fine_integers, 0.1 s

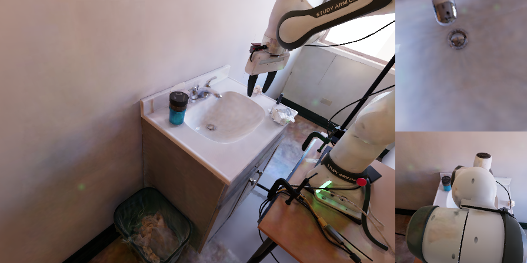R 393 -29 167, -4 4 -100, -25 -97 -3, 80. Camera 126 742 575, 42 -62 -66, -74 -65 14
39266,-2909,16653,-30846,3947,685,7980

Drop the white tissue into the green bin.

32915,-9593,17606,-30140,8411,193,7980
